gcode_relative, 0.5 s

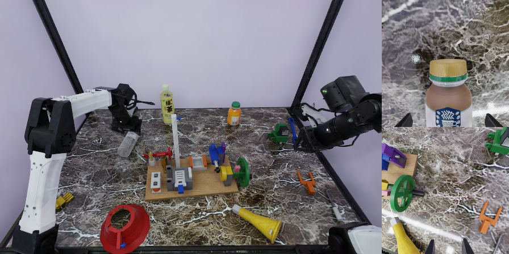R 237 -330 222, 42 21 -88, 27 -96 -10, 27. L 498 274 51, 26 -5 -96, -15 -99 1, 75. Camera -171 -6 653, 76 1 -65, 0 -100 -1

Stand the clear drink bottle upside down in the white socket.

T1 G91 G1 X0.0 Y0.0 Z0.0 A0.0 B0.0 C0.0 S26.4
T2 G91 G1 X1.5 Y0.5 Z-2.9 A0.0 B0.0 C0.0 S76.0
